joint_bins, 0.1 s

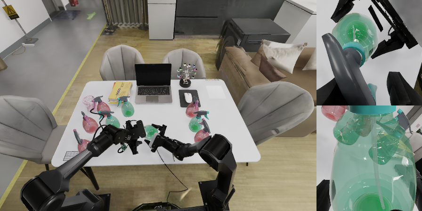R joints 40 107 -38 -5 -57 -31, 327 24 115, 67 71 -23, 68 -45 58, 81. L joints -37 81 -61 -2 47 41, 262 85 184, 39 -34 -86, -92 -23 -33, 37. Camera -115 0 864, 66 -3 -75, -5 -100 0

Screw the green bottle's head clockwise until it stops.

128 127 127 128 130 127 185 128 128 128 127 128 129 107
